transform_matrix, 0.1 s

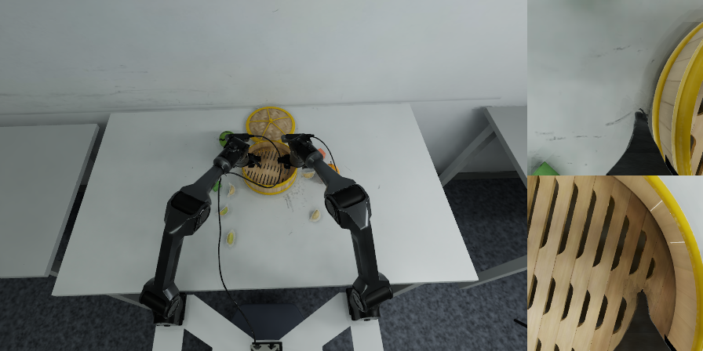R 485 -130 46, 27 -2 -96, -1 -100 2, 49. L 495 76 55, 35 -1 -94, -2 -100 0, 48. Camera -130 -6 996, 52 0 -86, -2 -100 -2
right matrix: 0.964 -0.012 0.267 0.485 -0.006 -1.000 -0.023 -0.130 0.267 0.021 -0.964 0.046; gripper: 0.049
left matrix: 0.938 -0.024 0.347 0.495 -0.022 -1.000 -0.011 0.076 0.347 0.003 -0.938 0.055; gripper: 0.048

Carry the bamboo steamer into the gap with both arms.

right matrix: 0.961 -0.016 0.277 0.488 -0.011 -1.000 -0.020 -0.131 0.278 0.016 -0.961 0.047; gripper: 0.048
left matrix: 0.942 -0.018 0.336 0.493 -0.017 -1.000 -0.005 0.078 0.336 -0.001 -0.942 0.050
